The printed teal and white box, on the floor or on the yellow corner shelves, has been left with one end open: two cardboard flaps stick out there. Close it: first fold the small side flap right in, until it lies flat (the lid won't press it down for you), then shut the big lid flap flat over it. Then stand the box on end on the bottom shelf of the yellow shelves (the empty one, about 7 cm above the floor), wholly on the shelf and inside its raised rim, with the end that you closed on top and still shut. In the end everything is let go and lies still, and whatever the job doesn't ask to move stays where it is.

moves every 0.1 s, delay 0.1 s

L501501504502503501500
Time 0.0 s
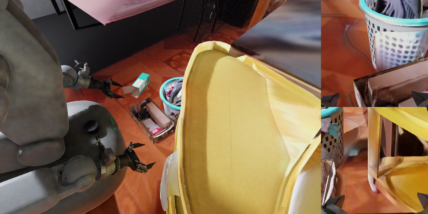C551 R489677323568558546557498418097e369602238 L444677415578558522528498404097e302600379

L502503507503506503500
L505506517507512506500
L507508524509517507500e507503558
L509509532512521509500e512500572
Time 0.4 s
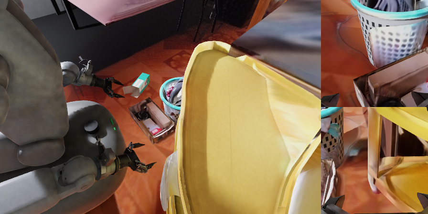C551 R489677323568558546557498418097e369602238 L446679420577562514512508401097e304601394

L509511534513524510500
L510510537514525510500
L508513537514524511500
L509513536514524511500
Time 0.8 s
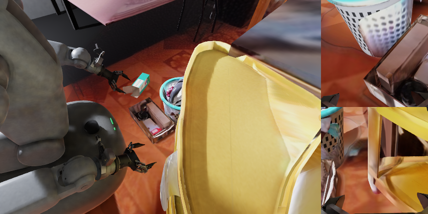C551 R489677323568558546557498418097e369602238 L450683434569572499473525407097e313598424

L509513536514524511500
L509512537513524510500
L508513536513524510500
L507514537514523511500
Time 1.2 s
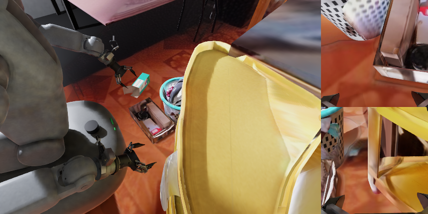C551 R489677323568558546557498418097e369602238 L453688447556583491438534430097e328592445

L508514537514523511500
L508514536513524511500
L507515537513523511500
L508515537513523510500
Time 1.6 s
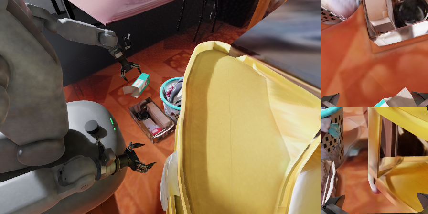C551 R489677323568558546557498418097e369602238 L456692460540591491415534460097e342592454

L508516534512523511500
L508515535513523511500
L508514535513523510500
L507515535512523511500
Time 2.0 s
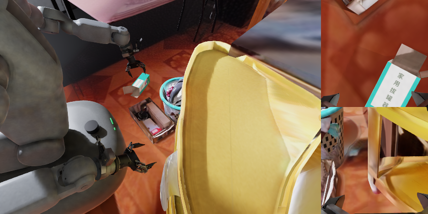C551 R489677323568558546557498418097e369602238 L459698474523597498403523500097e358597457

L507515535512523511500
L507513531511520509500
L505512527510517508500
L503508517507512506500
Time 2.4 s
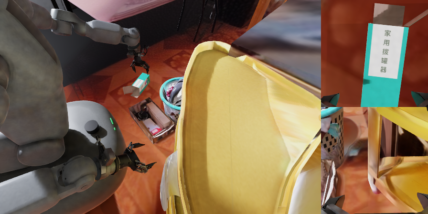C551 R489677323568558546557498418097e369602238 L463704489509599512407504538097e373599457

L501505509503507504500
L500503505501503502500
L500501502e502495503
Le500495503
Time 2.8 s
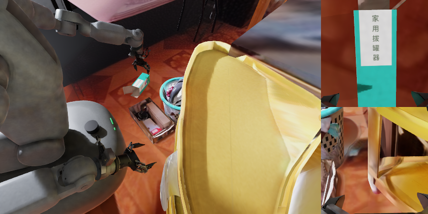C551 R489677323568558546557498418097e369602238 L463705491507599514410500543097e377599457

L499500502
hold
hold
L500510503
L500520505
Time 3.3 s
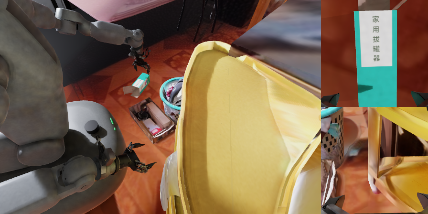C551 R489677323568558546557498418097e369602238 L463706491507599514410500543097e378598457

L499531505500499500500
L499536506
L497535506500499501492
L498531506500499501492e522504493
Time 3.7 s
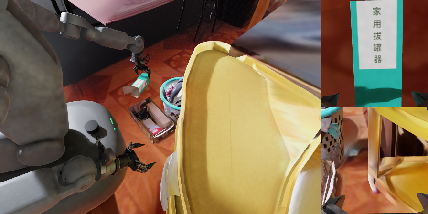C551 R489677323568558546557498418097e369602238 L464718493508599514410501543096e384602454

L499522505500499501486e518500496
L497514505500499501490
L499507503500500500460
L499502501500500501460
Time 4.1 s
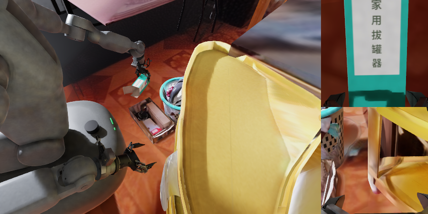C551 R489677323568558546557498418097e369602238 L463726495507599514409501542071e390603452

L500500499500500500460
L501500499500500500460
L501500499500500500460
L500500499500500500460
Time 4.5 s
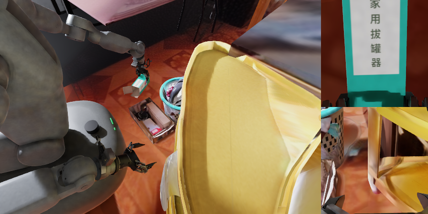C551 R489677323568558546557498418097e369602238 L464726495507599514409500542060e390603452

hold
hold
hold
hold
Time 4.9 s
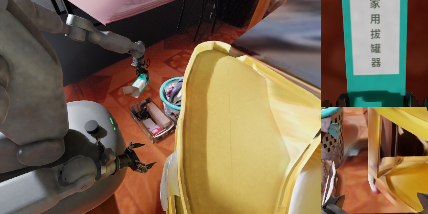C551 R489677323568558546557498418097e369602238 L464726495507599514409500542060e390603452

L500492501
L500485502
L503470504
Re509498489 L505458504
Re511498487 L507451504
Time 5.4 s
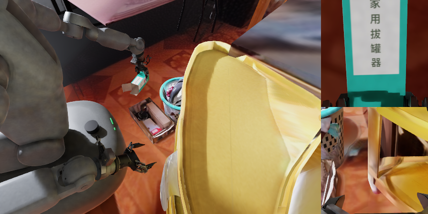C551 R489677322568558546557499418097e369602237 L462718496505599514409499541060e386600455

L508450503e487476517
L509454495497500497490e485476516
L508458489496498495490
R499498502501499501495 L508470468491494490490
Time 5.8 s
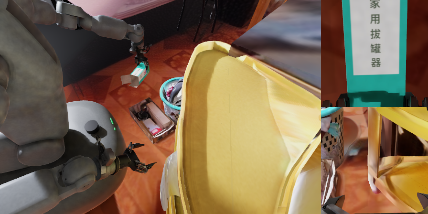C551 R489677322567558546557498418097e371601235 L464699496508599511408503540059e378592461

R498497504502498502495e509497489 L510478450487492485490
R495492510505495505484e512496486 L506484438487493487490
R492489514507493507486 L504484435489494489490
R493485515507492507476 L506482432490495489490
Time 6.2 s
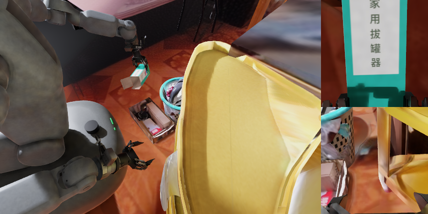C551 R487676326561559553561507421085e374600232 L467691476525597497407525526059e365587463

R492484516508492508482 L503482431490496490490
R492483516508491508474 L504482431490496490490
R492484516508491508482 L504482431491495490490
R493484516508491508474 L502482431491495490490
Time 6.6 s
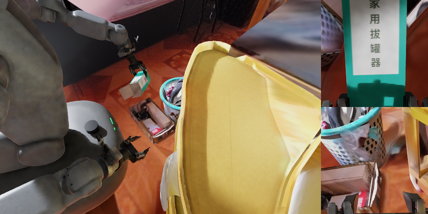C551 R481669335544558568569527433052e381600226 L469683446541590487410543511059e354584462

R492485517508491508482e528499483 L502482429490495489490
R492485516508492508474e532497481 L502482431490495490490
R489488516508491508482 L501482431490496490490
R489489516508491509477 L503482433490495490490e487515488
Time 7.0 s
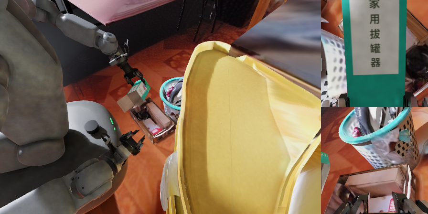C551 R477662343528552581572545447022e391600222 L470677419556580480418556496059e348585460

R490490515507491509485 L501483432490495491490e489522485
R494493510505493506484e534494485 L502485448492497492490
R496497506503496504491e532489482 L502488465495498495490
R496503501500497502500 L502495486498499498490
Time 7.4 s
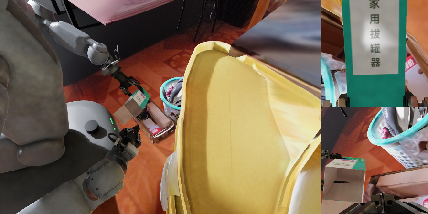C551 R474657348516546587571556457001e400601219 L471672400564573475423563486059e344590457

R498503499 L502496492
R499502499 L502498499
L502498500
L502498500
L502498500
L501499500
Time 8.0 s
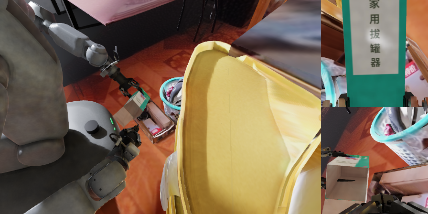C551 R473658348514546587571557459000e404599217 L471672397565572474424563485059e344591456

hold
hold
hold
R503507511
R505513522499501501500
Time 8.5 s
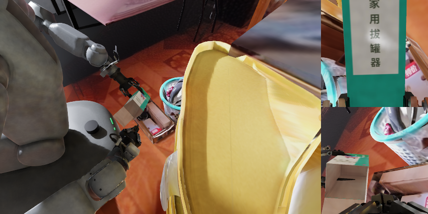C551 R474658349514547587571556459000e405600217 L471671397565571474424564485059e344591456

R499508527e519516509
R493501528e519510504
R484493524
R481484524
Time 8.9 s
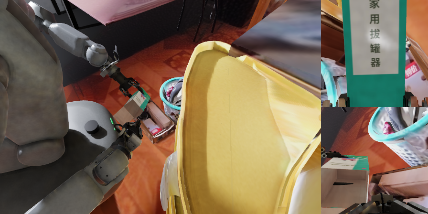C551 R474662358515548586570556457000e410606221 L471671397565571474424564485059e344591456

R485487525e511506504
R491494526e520508505
R492502519
R494504515
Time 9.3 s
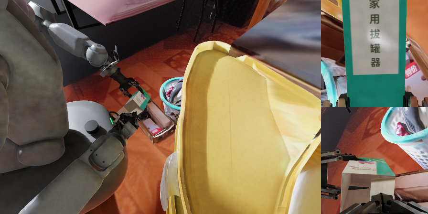C551 R468658368514548587571557457000e414609223 L471671397565571474424564485059e344591456

R499503508e510503502
R499500503e509499498
L500499498
L500499498
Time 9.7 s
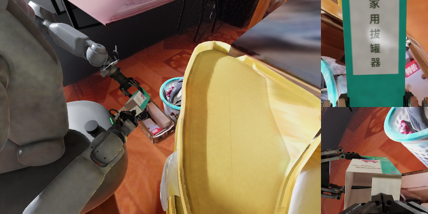C551 R468659370514548587570557457000e416609223 L471672398565571475424564485059e344591456

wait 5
R492496490
R484493479
R470499466 L500501502
R460505459e490443464 L500502503
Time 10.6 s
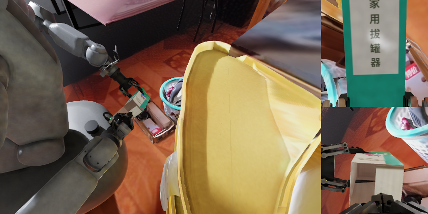C551 R462658362515547587570557458000e414601217 L471671397565571474424564485059e344591456

R453517464e490453474 L500502503
R454524473
R466528493
R477530509
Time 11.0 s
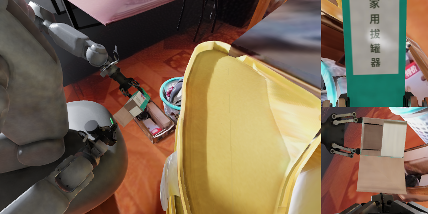C551 R446664352514547587571556458000e409589210 L471671397565571474424563485059e344591456

R495521526
R506516533
R514499519
R515486501
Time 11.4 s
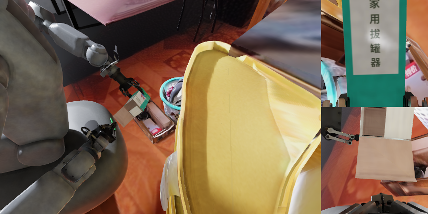C551 R444671361514548587571557458000e406598216 L471671397565571474424563485059e344591456

R520477490
R523473485
R527472490
R528472496e510495496
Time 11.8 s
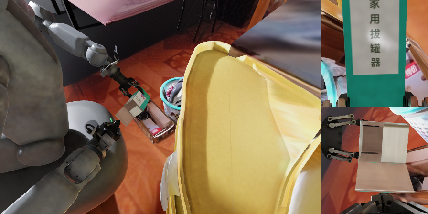C551 R453661358513548587570558458000e410596214 L471671397565571474424564485059e344591456

R531476506e511509504
R532480514
R527490521
R520498526
